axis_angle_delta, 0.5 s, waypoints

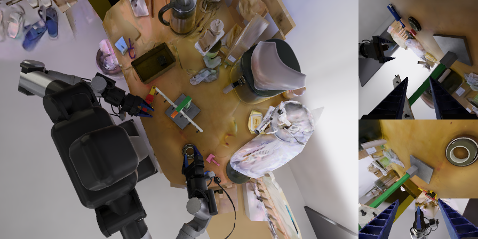R 297 -161 185, 29 72 -63, -69 -30 -66, 80. L 210 93 166, 57 -75 -34, 40 61 -68, 45. Camera 281 -58 1347, 3 5 -100, 90 -44 1

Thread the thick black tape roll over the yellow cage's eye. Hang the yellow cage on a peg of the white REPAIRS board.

right position: 0.9 -1.1 -5.1; rotation: -0.42 0.90 -0.10 16.3; gripper: 8.1
left position: -3.1 3.7 -3.9; rotation: 0.92 -0.15 -0.36 21.7; gripper: 4.6
